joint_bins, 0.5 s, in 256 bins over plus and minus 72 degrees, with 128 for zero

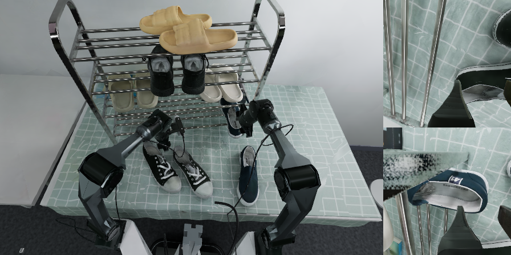R joints 14 103 -94 1 64 90, 426 -199 175, 32 8 -94, -92 -22 -33, 48. L joints -27 101 -82 11 64 31, 358 146 122, 22 12 -97, -90 -37 -25, 59. Camera -113 10 907, 57 1 -82, 5 -100 3

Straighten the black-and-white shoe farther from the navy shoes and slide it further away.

128 128 128 128 128 128 129 136 125 133 123 127 143 159
